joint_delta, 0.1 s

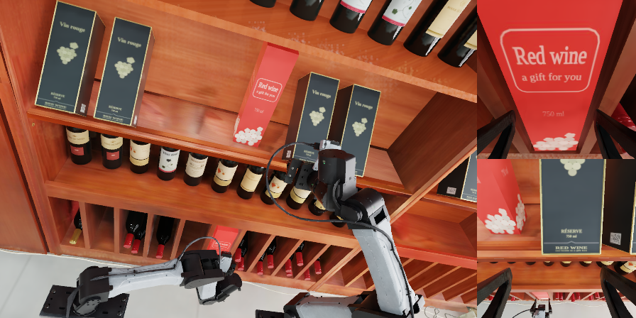R joints 39 67 101 -66 34 19, 268 -202 801, 90 1 -43, 1 -100 1, 97. L joints -70 186 103 51 -67 -29, 318 -106 147, 98 2 -20, 1 -100 -1, 86. Camera -303 130 1324, 71 -18 -68, 2 -96 27

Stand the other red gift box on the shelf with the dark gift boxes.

R500500500500500500501 L500510499498512501499
